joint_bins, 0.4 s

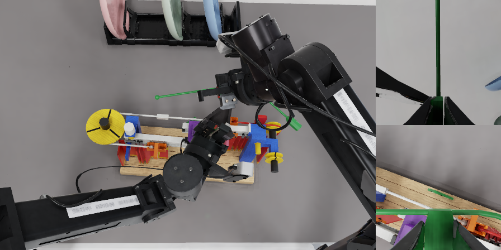R joints 34 93 112 -76 -2 20, 323 -90 291, 40 28 -87, 29 -94 -17, 21. L joints -66 97 56 46 -36 110, 304 -92 276, 88 -47 3, 15 23 -96, 6. Camera -5 9 853, 42 -4 -91, 0 -100 4

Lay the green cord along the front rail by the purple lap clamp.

128 128 128 128 128 128 100 128 127 127 129 130 127 0
